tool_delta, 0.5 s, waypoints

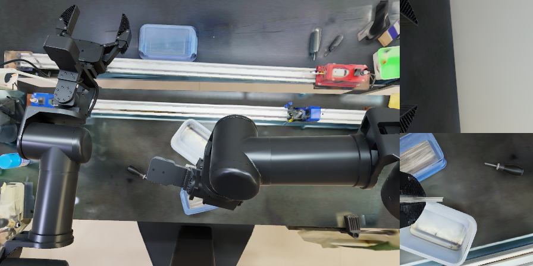R -8 772 -87, -12 99 4, 26 -1 97, 7. L -237 683 300, 17 28 95, 98 2 -18, 105. Camera 861, -1 100 1, 100 1 0

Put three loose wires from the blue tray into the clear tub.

R516554517495499541499
